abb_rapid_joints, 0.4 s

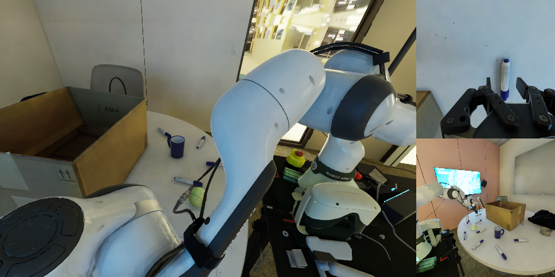R joints 33 65 6 -62 -22 137 47, 667 469 61, 25 0 -97, -3 100 -1, 52. Camera 445 532 553, 4 -85 -53, -98 -13 14
MoveAbsJ [33.3,64.8,6.1,-62.4,-21.7,137.3,47.4], vmax, fine, tool0;
g_MoveTo 52.3;

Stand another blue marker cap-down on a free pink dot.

MoveAbsJ [33.4,70.2,6.8,-58.4,-22.1,139.3,44.5], vmax, fine, tool0;
g_MoveTo 52.2;
